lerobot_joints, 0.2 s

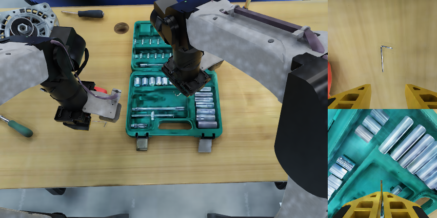R joints 30 117 91 -64 3 80, 342 -45 76, 3 -4 -100, -76 -64 0, 1. L joints -5 97 60 -55 2 91, 276 203 54, -4 -2 -100, -99 11 3, 35. Camera 67 2 578, 40 1 -92, 0 -100 -1
{"right_j1.pos": 29.8, "right_j2.pos": 116.9, "right_j3.pos": 91.2, "right_j4.pos": -64.1, "right_j5.pos": 3.5, "right_j6.pos": 79.5, "right_grip.pos": 1, "left_j1.pos": -4.8, "left_j2.pos": 97.1, "left_j3.pos": 60.0, "left_j4.pos": -55.1, "left_j5.pos": 1.7, "left_j6.pos": 91.4, "left_grip.pos": 37}

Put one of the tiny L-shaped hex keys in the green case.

{"right_j1.pos": 31.6, "right_j2.pos": 118.4, "right_j3.pos": 93.0, "right_j4.pos": -65.5, "right_j5.pos": 3.0, "right_j6.pos": 83.0, "right_grip.pos": 0, "left_j1.pos": -5.5, "left_j2.pos": 95.8, "left_j3.pos": 60.0, "left_j4.pos": -55.0, "left_j5.pos": 0.6, "left_j6.pos": 90.6, "left_grip.pos": 36}
